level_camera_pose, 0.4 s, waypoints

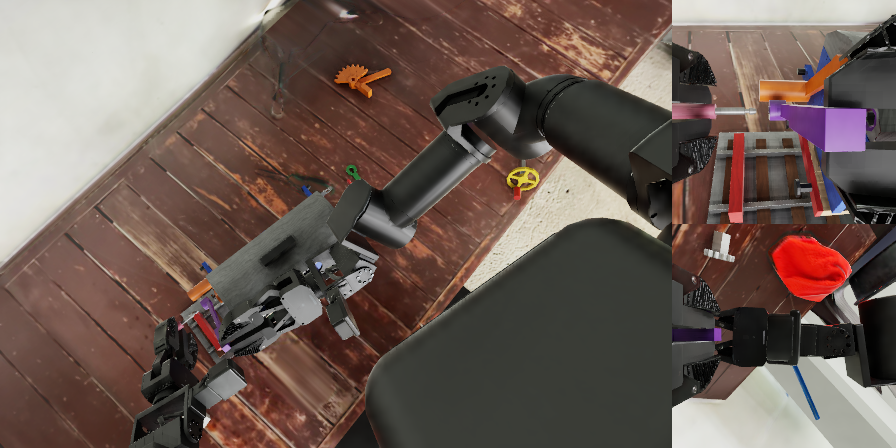R -177 762 7, -83 10 -55, -43 -73 53, 12. L -301 853 28, -24 69 69, 45 70 -55, 13. Camera 953, 0 96 27, 100 0 0
R456691252417510445457427553012 L425713257476569569545570445013

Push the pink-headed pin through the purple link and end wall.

R456691251417510445456428553000 L425713257477570568546569444000
